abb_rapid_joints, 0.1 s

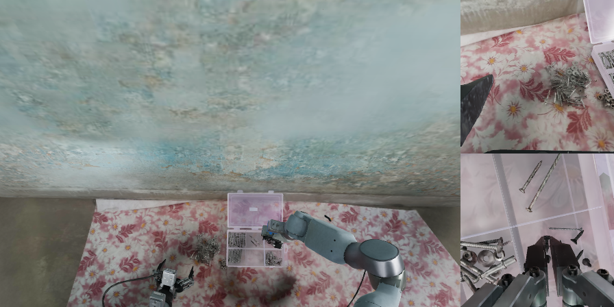R joints -2 60 -83 62 37 -18 -30, 457 -142 24, 3 26 -96, 99 -12 0, 6. L joints 114 -73 -29 -123 -11 14 -2, 310 204 226, 82 -14 -56, -16 -99 0, 101. Camera 73 21 1469, 49 2 -87, 6 -100 1
T_ROB_R: MoveAbsJ [-2.2,59.7,-82.7,61.6,36.7,-18.1,-30.2], vmax, fine, tool0;
T_ROB_R: g_MoveTo 6.0;
T_ROB_L: MoveAbsJ [113.8,-72.9,-28.6,-122.7,-10.9,13.5,-2.1], vmax, fine, tool0;
T_ROB_L: g_MoveTo 101.4;

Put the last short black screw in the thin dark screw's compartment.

T_ROB_R: MoveAbsJ [-2.9,60.5,-82.7,60.1,36.7,-17.4,-30.3], vmax, fine, tool0;
T_ROB_R: g_MoveTo 0.0;
